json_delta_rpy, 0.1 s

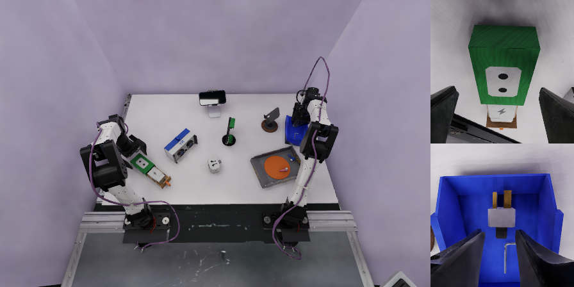R 510 -453 49, 39 -12 -91, -28 -96 0, 33. L 278 386 62, -1 3 -100, 81 -58 -2, 85. Camera -173 11 951, 52 -1 -85, -1 -100 0

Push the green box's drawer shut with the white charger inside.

{"right": {"grip": 0.38}, "left": {"position": {"x": 1.7, "y": 1.8, "z": -0.4}}}
